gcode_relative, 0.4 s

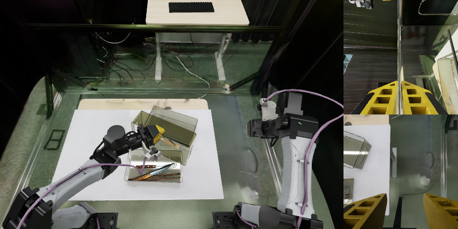R 277 -350 319, 49 1 -87, 1 -100 -1, 46. L 284 17 289, 44 -89 -8, -10 4 -99, 3. Camera -103 -1 959, 57 -3 -82, -1 -100 3

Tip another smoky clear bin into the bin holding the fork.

T1 G91 G1 X0.0 Y0.0 Z0.0 A0.0 B0.0 C0.0 S45.9
T2 G91 G1 X-26.2 Y14.1 Z-19.9 A-5.3 B-10.8 C0.6 S0.0
